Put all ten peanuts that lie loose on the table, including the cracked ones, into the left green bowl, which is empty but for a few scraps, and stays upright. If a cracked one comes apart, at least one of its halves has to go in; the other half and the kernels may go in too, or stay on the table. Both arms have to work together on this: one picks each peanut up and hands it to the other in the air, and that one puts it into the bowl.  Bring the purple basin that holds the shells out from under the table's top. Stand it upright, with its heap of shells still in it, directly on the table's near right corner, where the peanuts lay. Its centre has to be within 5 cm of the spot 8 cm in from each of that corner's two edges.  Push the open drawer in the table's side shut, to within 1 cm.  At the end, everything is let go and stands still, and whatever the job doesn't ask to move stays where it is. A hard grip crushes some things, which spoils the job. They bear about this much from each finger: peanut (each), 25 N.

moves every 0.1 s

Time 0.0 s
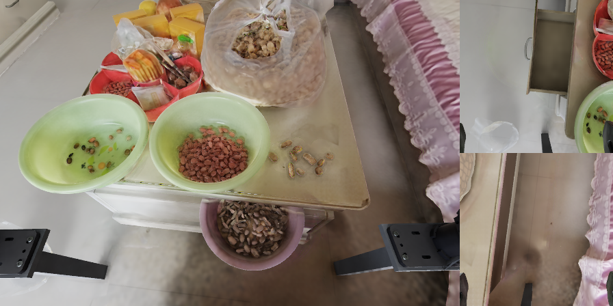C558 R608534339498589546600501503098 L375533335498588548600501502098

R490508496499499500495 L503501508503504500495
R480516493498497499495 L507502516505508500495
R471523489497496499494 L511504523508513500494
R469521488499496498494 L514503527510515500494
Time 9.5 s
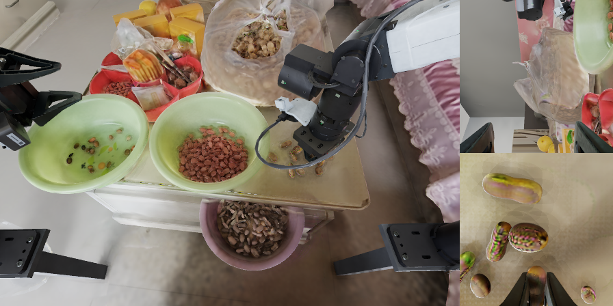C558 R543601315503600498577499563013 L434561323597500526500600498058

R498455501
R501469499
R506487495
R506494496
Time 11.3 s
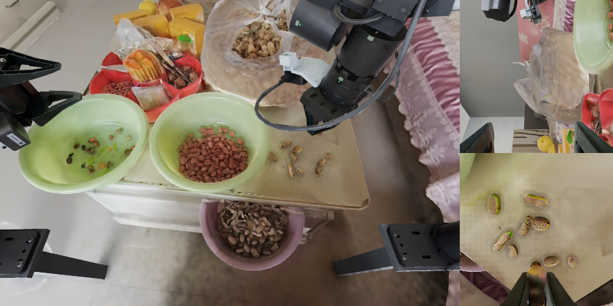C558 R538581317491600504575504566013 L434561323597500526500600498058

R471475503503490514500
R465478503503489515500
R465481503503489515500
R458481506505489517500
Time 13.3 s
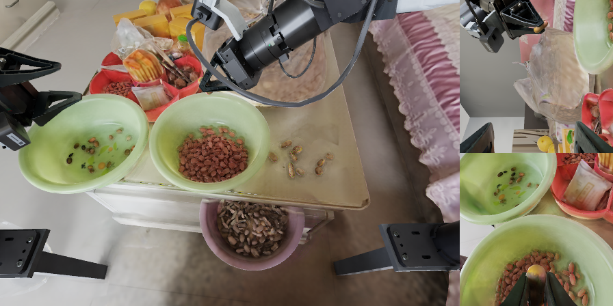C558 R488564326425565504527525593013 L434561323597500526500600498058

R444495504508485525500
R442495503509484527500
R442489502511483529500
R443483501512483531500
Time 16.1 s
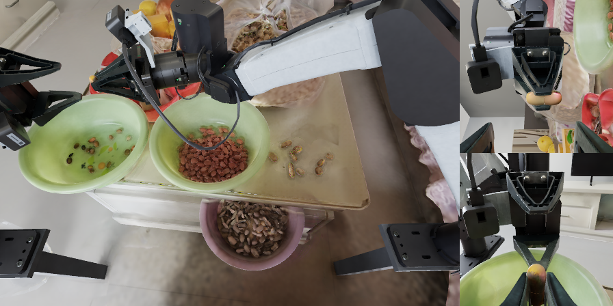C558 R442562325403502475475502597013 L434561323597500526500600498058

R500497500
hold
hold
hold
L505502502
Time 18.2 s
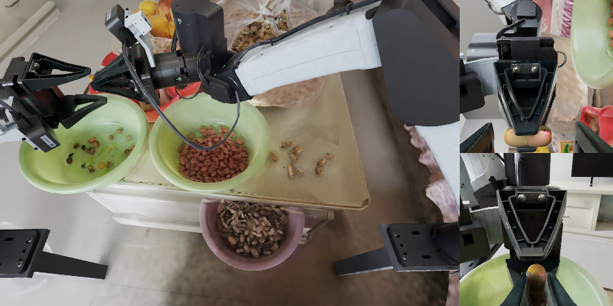C558 R442562325403502475475502597013 L443563324597501525500600497057

L502496506
L502497505
L501499503
hold
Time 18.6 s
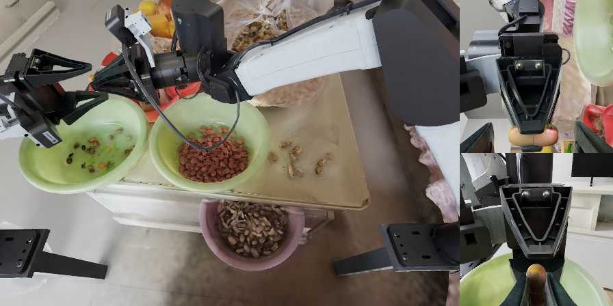C558 R442562325403502475475502597013 L444563325597501525500600498057

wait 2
L499499499501500500495
L498499498501500500495
L498499498500500500495
L498499498
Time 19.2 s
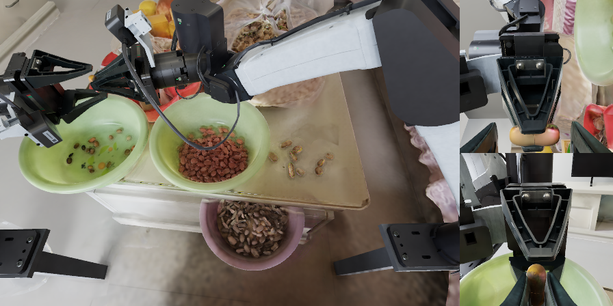C558 R442562325403502475475502597013 L444562325597501526500600498052

L498499498501500500494
L498499498501500500494
L498499498500500500494
L499499498500500500494
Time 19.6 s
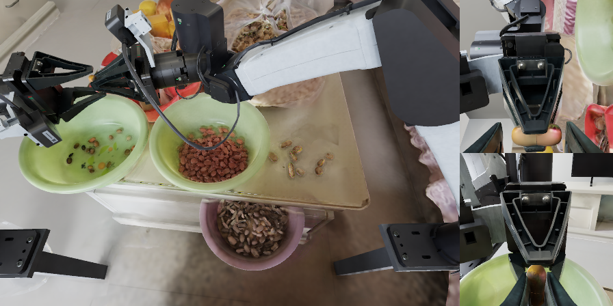C558 R442562325403502475475502597013 L444562325597500526500600499044

L499500498500501501494
L499503498499501501494
L499503499499500501494
L499502499500500500494
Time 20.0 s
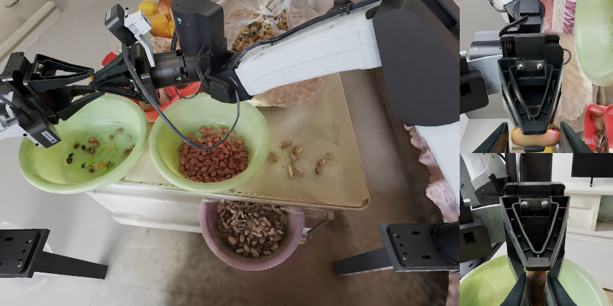C558 R442561325403502475475502597013 L444562325597501526499600498035

L499501499500500500494
L500500499501500500494
hold
hold
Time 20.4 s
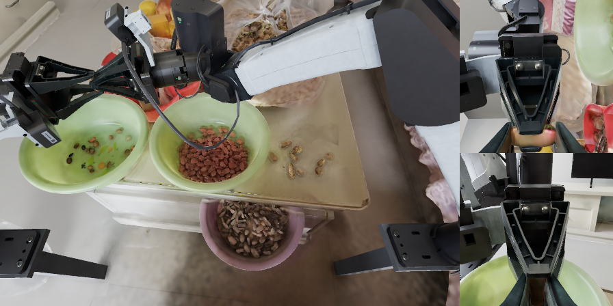C558 R442561325403502475475502597013 L444562325597501526499600498031

hold
hold
hold
hold
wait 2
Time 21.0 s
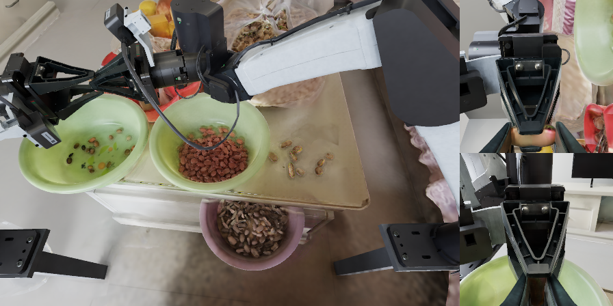C558 R442561325403502474475502597013 L444562325597501526499600499031

R500501500499500499514
R500501500499500499514
R500500500500500500508
hold
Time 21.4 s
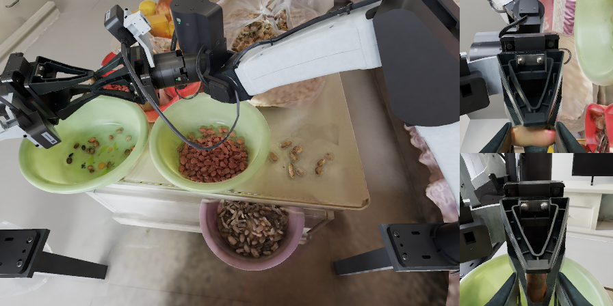C558 R442562325403503474475503597026 L444562325597501526499600500031

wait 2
R506499501
R512498503
R525499505501500500511 L501506504495499501500
R535493508502499500511 L501511507491497503500
R544486509505497498507 L502517509487496505500
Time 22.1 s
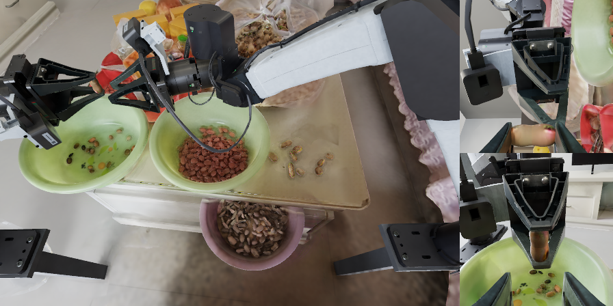C558 R449567326403507475475507597037 L444564325596503526498600495031

R547482508508494496500 L503520512485494506500
R548486503509491493500 L504520513485494506500
R533493497506492493500 L503514511489495505500
R534505492505491491500 L502515510489495506500
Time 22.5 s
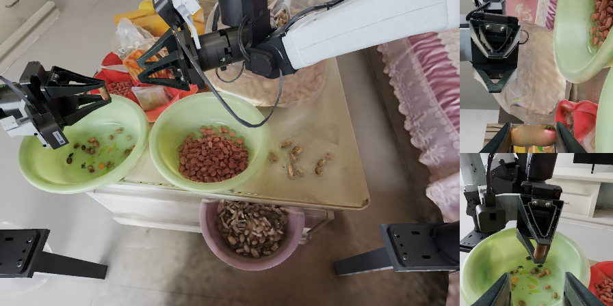C558 R462559330405512473473499596038 L444570327595512530494598481031

R538515490504491488500 L502517509489495507500
R547519490504490485500 L503519509488495508500
R537511493503492489500 L502514508491496506500
R539509493504492490500 L501515506490496507500
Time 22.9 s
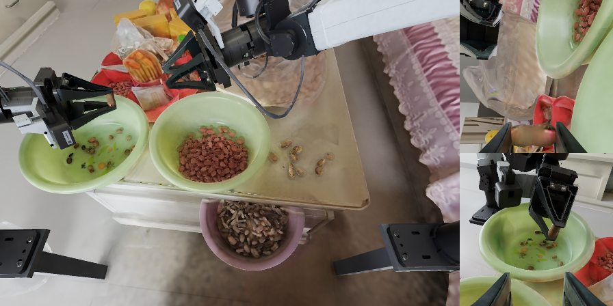C558 R472562330408525469467498594038 L444575328592521532489595470031

R541513488503491489500 L501517505489496508500
R548516486503490487500 L501519504488496509500
R539512487501492490500 L501514503491497507500
R540513486501492490500 L500515502491497508500
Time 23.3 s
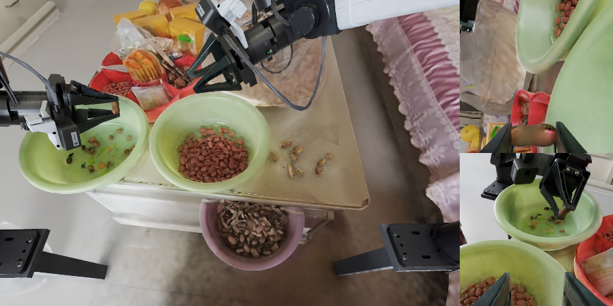C558 R483565330413536466462497593038 L444581328589531532483590459031

R542514484501491490500 L499516500490497509500
R548516483502490489500 L499518499489497510500
R539511486501492492500 L499512500492498508500
R539511485501492492500 L498514498492498508500
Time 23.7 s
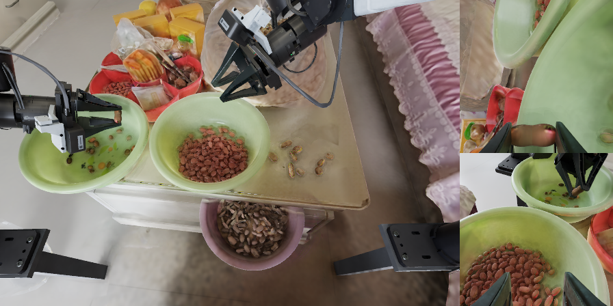C558 R495569328419545462456497590038 L443586327586542530477583450031

R540514483501492491500 L497515497491498509500
R547517483502492489500 L497517495490498511500
R538514486501494491500 L498511497492499508500
R538517485500494491500 L497511495492499509500
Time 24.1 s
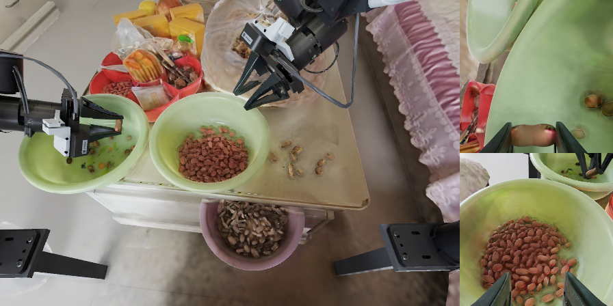C558 R505573326425553460451496587038 L442591325581552528471576442031

R539521483501494491500 L496513492491499510500
R545525482501494489500 L495515490490499512500
R535518486500495491500 L496510493493499509500
R532519486501495492500 L494511492492499509500
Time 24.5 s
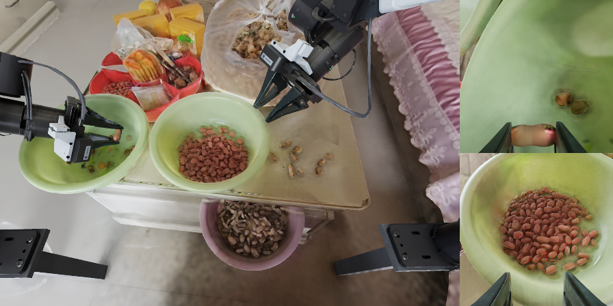C558 R515579324431560459447497585038 L440596322575561524465567435031

R531524485501494491500 L493511490492500510500
R537532483501494490500 L492512487490501512500
R529523487500496492500 L495508491493501509500
R522527487499496493500 L497504494495501506500
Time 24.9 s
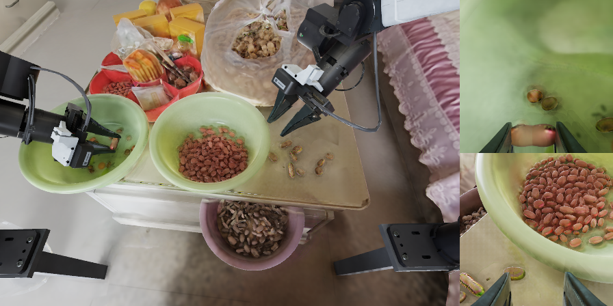C558 R523588322438566459443498582038 L438599319569570519460559429031

R516532488500496494500 L499501497498501503500
R515541487500496494500 L501498500
R512533489498497495500 L502496501500501501504
R508522493497498496500 L503496501
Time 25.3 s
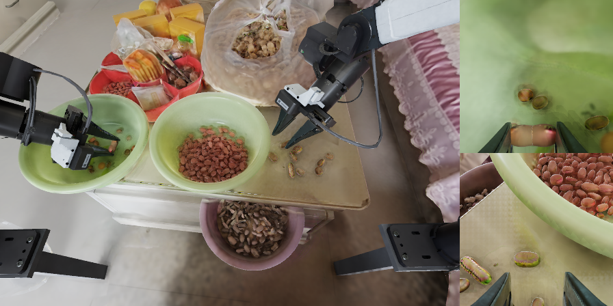C558 R526596320441570459441498581038 L437600318568571517459556429032

R505513494496499497500 L502496502
R505510493495499497500 L501497501
R505509492494499497500
R505509491494500497500
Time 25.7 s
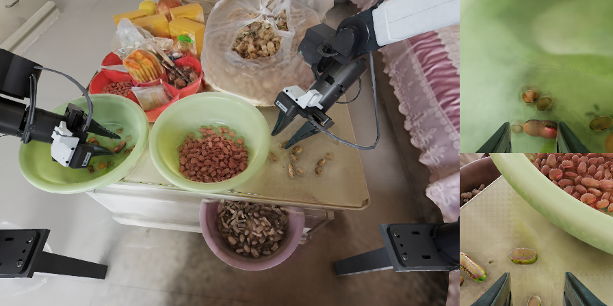C558 R526597320442571459440497580038 L438599318568572517458556429033

R505507491494500497500 L502495505503500496507
R504504492495500498500 L505490510506500492507
R503502494496500499500 L507480517510500487500
R502501496 L509474519513500482500
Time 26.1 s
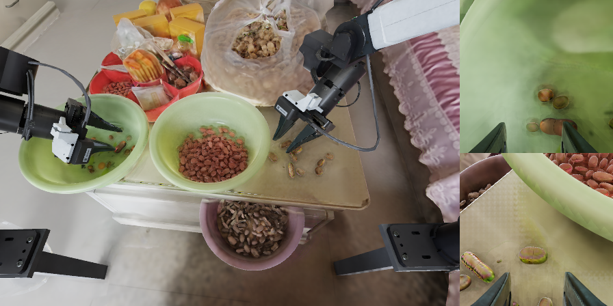C558 R527599319444571457440501580038 L439596322571567522461563433040

R501500498 L506479513510500485500
L506479509510501484500
L505479507509502485500
L503479507509502485500
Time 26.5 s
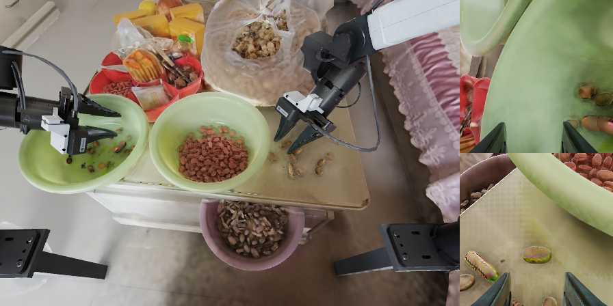C558 R528599318444570456440502580038 L440590326579554528470575441040

L503484504507502488500
L502486502506502490500
L501487500505502491500
L499488500504501491500
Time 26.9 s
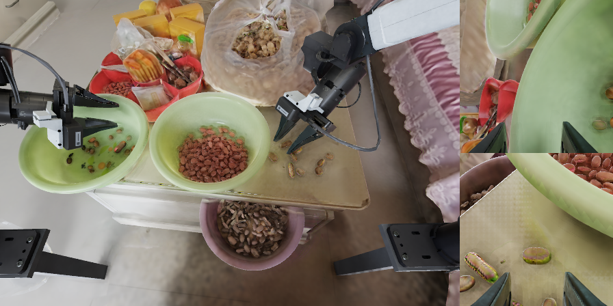C558 R528599318444570456440502580038 L441585328584545531475581448040

L499489499504501492500
L499491499503502492500
L499491499504502492500
L499492499503501493500
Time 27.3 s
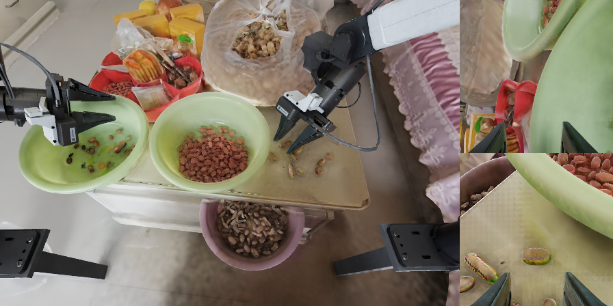C558 R528598318443570456440502580038 L441582329586539532479586453040

L499496497501501494500
L499499496500501496500
L498501496499500497500
L498502496498500497500
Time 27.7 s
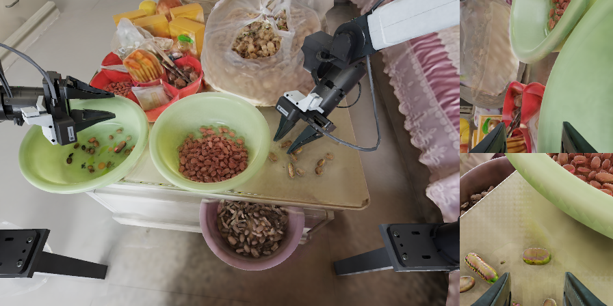C558 R528598318443570456440502580038 L441580329587536533481587455040

L498503496498500498500
L498503496498500498500
L498502497
L499501498
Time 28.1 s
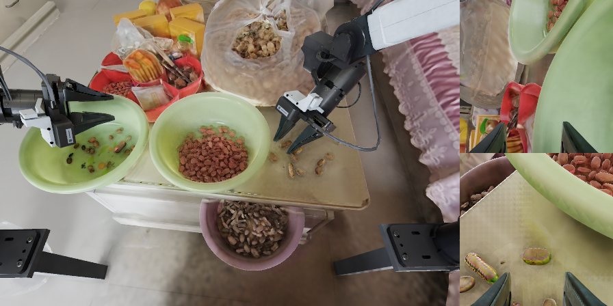C558 R528598318443570456440502580038 L441581328588536532482587454040

hold
hold
hold
hold
R497505498501503500500 L499495501503501498500
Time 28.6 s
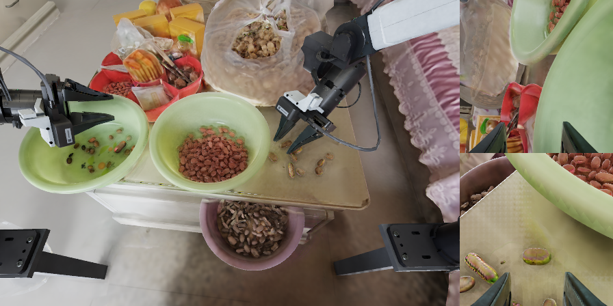C558 R528599318443570456440502580038 L441581328588535532482587454040

R495510496501506500500 L499489502506501495500
R492511495501506500500 L497480501511503492500
R489507497501504500500 L497473500515504490500
R489505494 L496467498519506489500
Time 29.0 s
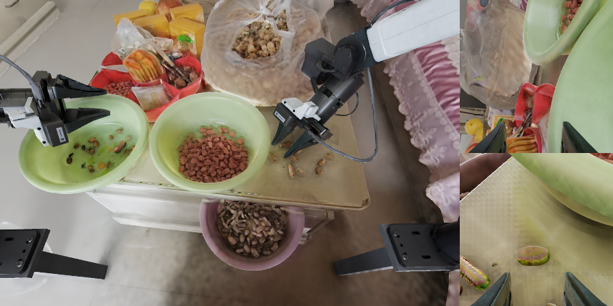C558 R526603318441570460444501583038 L439577329591526533488592462040

R490505492 L496464496521507489500
R492505493 L496464493522508490500
R493505495 L495464490523509491500
R495505495 L494466486523509493500
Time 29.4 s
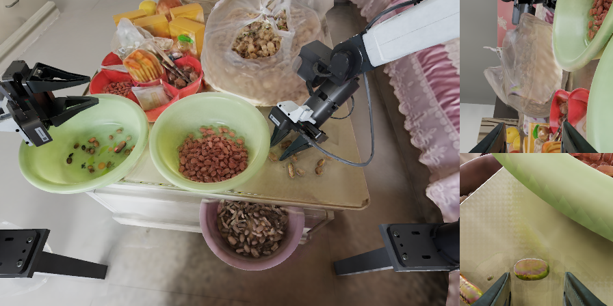C558 R525603317441570460445500583038 L438569327594512531495597478040

R496505494 L493468484523509494500
R497505494 L496477487517507496500
R498504494 L499486493511504498500
R498504494498500498495 L501493497505502499500
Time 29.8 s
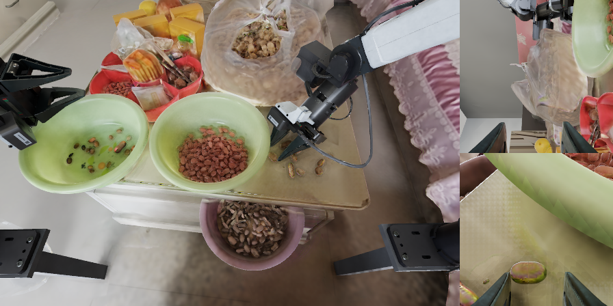C558 R524604317440570461445500584038 L436561323597501525499600497040

R499504494498500498495 L500498500
R499504494499500498494
R499503494499499498494 L500501502
R501503495499499498494 L500501503
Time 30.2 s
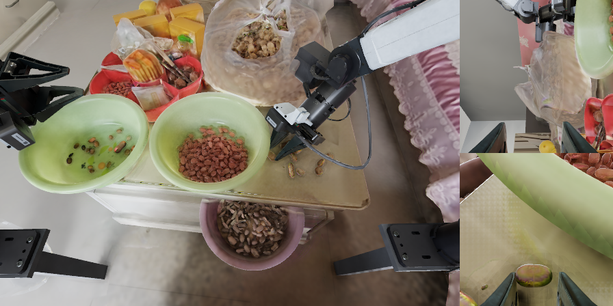C558 R523604316440570461445499583029 L436560323597500524500600500040

R502502496498500498494 L500502503
R503502497498500498495 L500502503
R503502497 L500502502
R503502497 L500501502
